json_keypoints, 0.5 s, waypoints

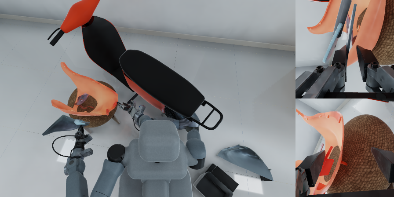R 449 279 473, 65 72 -25, 30 -54 -79, 70. L 220 522 557, 92 22 -32, -28 -21 -94, 15. Camera -104 29 1587, 47 2 -88, 0 -100 -2
{"right": {"points": [371.1, 192.4, 503.0, 435.3, 303.2, 508.8, 462.0, 254.9, 437.7]}, "left": {"points": [110.1, 495.7, 596.2, 215.5, 518.8, 540.7, 225.4, 526.1, 573.8]}}

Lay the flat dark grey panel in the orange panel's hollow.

{"right": {"points": [371.1, 192.4, 502.9, 435.3, 303.2, 508.8, 462.1, 254.9, 437.7]}, "left": {"points": [218.4, 503.0, 649.4, 323.4, 478.7, 595.7, 331.3, 481.0, 613.9]}}
